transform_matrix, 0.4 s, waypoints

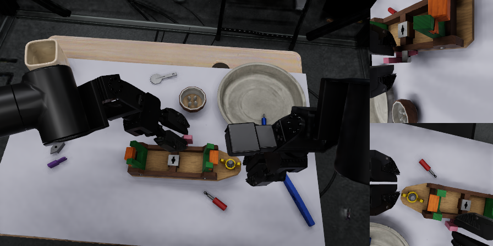R 337 -111 119, -5 24 -97, 99 17 -1, 4. L 420 45 87, -1 -63 -77, 100 -3 1, 17. Camera 155 21 759, 41 3 -91, 7 -100 0
right matrix: -0.160 0.986 -0.052 0.337 0.957 0.167 0.238 -0.111 0.244 -0.012 -0.970 0.119; gripper: 0.004
left matrix: 0.030 0.999 -0.014 0.420 0.774 -0.032 -0.632 0.045 -0.632 0.008 -0.775 0.087; gripper: 0.017

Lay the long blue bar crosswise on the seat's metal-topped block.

right matrix: 0.247 0.962 0.119 0.311 0.910 -0.273 0.313 -0.161 0.333 0.031 -0.942 0.115; gripper: 0.035
left matrix: 0.031 0.999 -0.015 0.420 0.774 -0.034 -0.633 0.045 -0.633 0.008 -0.774 0.087; gripper: 0.018
